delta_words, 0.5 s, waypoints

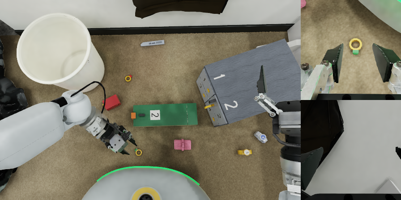R 250 386 150, -10 -18 98, 79 -61 -3, 100. L -132 791 -42, 47 76 -44, -68 0 -73, 45. Camera 860, -7 98 19, 100 7 0

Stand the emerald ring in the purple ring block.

L right 14 down 55 near 12 ccw 1 open 1
